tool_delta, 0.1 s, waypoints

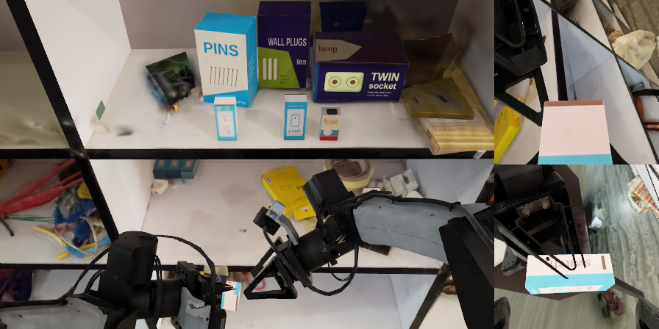R -5 626 348, -87 44 -24, 11 63 77, 84. L -50 647 333, 87 43 25, -15 70 -70, 19. Camera 728, -2 71 70, 100 3 0

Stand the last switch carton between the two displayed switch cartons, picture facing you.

R493500467500502497501 L515421482516467450481
